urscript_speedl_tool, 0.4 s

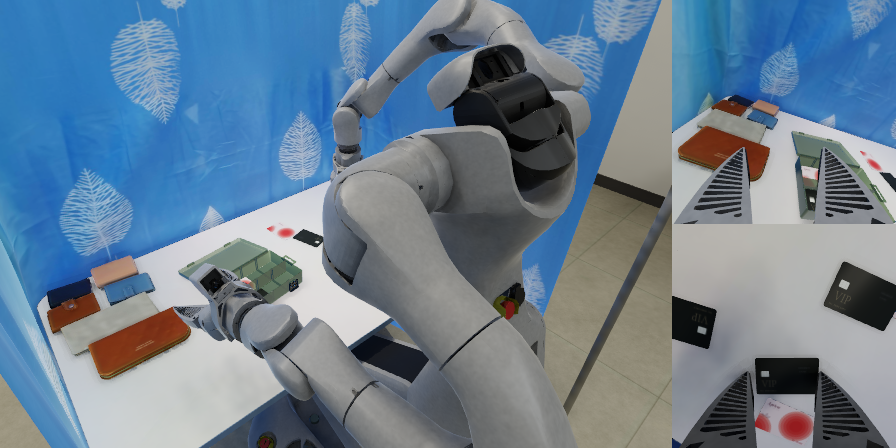R 39 738 1114, 3 99 10, -98 1 18, 86. L -265 597 638, -59 40 70, 65 -29 70, 94. Camera 756, 0 56 83, 100 0 0

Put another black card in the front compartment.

speedl(in_tool([0.002, 0.001, 0.003, 0.00, 0.00, 0.00]), a=5) # right
rq_move(71) # right
speedl(in_tool([0.000, 0.000, 0.000, 0.00, 0.00, 0.00]), a=5) # left
rq_move(53) # left
